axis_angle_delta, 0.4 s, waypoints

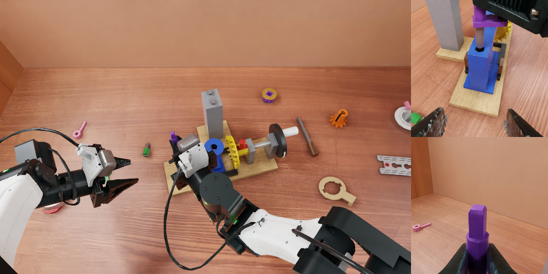R 344 124 208, 81 58 0, 58 -81 1, 14. L 286 235 172, 46 -76 -46, -86 -51 -2, 48. Camera 54 8 754, 49 8 -87, 5 -100 -6

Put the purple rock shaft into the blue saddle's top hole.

right position: 0.0 0.0 -0.4; rotation: -0.92 0.02 -0.39 0.3; gripper: 0.0
left gripper: 4.8
